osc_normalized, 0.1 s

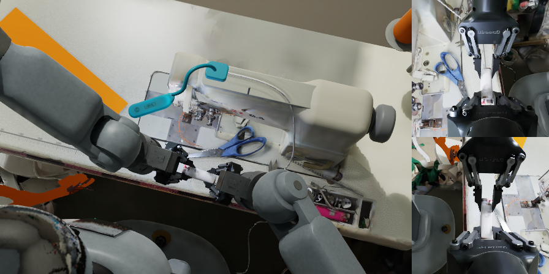R 266 -122 92, 17 49 -85, 99 -9 15, 22. L 268 -83 100, 8 -45 -89, -99 9 -14, 22. Camera 69 -165 1267, 24 6 -97, 23 -97 0

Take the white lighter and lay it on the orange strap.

[0.000, 0.000, 0.000, 0.000, 0.000, 0.000, 0.35, -0.001, -0.010, 0.006, 0.001, -0.003, -0.004, 1.00]
